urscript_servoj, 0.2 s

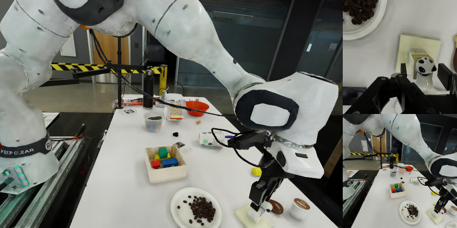R joints -10 43 -11 -85 9 126 42, 678 -230 79, -1 1 -100, 90 44 -1, 50. Camera 351 -505 463, 18 90 -40, 98 -16 9
servoj([-0.1829, 0.7449, -0.1838, -1.4765, 0.1513, 2.2076, 0.7245])
rq_move(111)

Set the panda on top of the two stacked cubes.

servoj([-0.1758, 0.6626, -0.1942, -1.4895, 0.1375, 2.1400, 0.7297])
rq_move(98)
